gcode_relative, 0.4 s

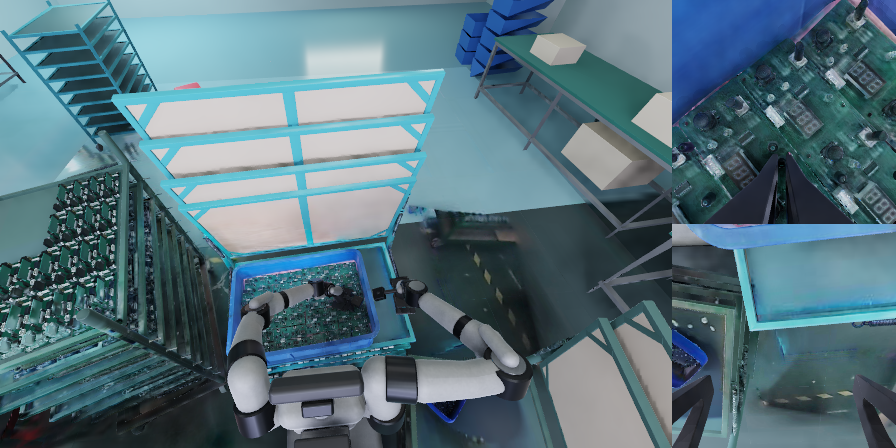R 314 -298 212, 3 -2 -100, 100 0 3, 89. L 367 -125 19, -32 -46 -83, -82 58 0, 5. Camera -76 -41 1218, 61 -3 -79, -8 -100 -2

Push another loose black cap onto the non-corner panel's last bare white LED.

T2 G91 G1 X-8.1 Y13.7 Z33.7 A-0.3 B0.0 C-5.0 S1.1
